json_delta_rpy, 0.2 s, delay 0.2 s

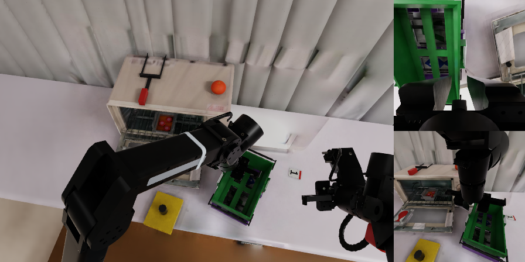R 292 -265 214, 50 9 -86, -19 98 -1, 29. L 362 -45 122, 26 -12 -96, 34 94 -2, 25. Camera 47 -2 793, 53 8 -84, 14 -99 0

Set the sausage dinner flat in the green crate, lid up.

{"right": {"grip": 0.36}, "left": {"position": {"x": 1.0, "y": 28.0, "z": 6.4}, "rotation": {"roll": 0.2, "pitch": -0.1, "yaw": 2.9}}}
